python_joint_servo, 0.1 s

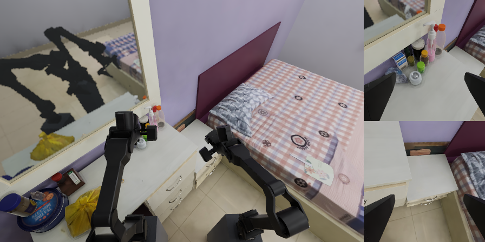R joints 17 80 54 -22 0 -19, 367 -119 142, 64 20 -74, 50 -84 21, 86. L joints 0 71 75 -44 -1 0, 358 234 289, 77 2 -64, 2 -100 -1, 86. Camera -97 46 885, 64 -1 -77, -2 -100 0
right.servo_j([0.290, 1.403, 0.949, -0.380, -0.006, -0.324])
right.gripper.move(0.086)
left.servo_j([0.000, 1.235, 1.308, -0.764, -0.014, -0.004])
left.gripper.move(0.086)

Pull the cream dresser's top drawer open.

right.servo_j([0.481, 1.538, 0.750, -0.119, 0.007, -0.531])
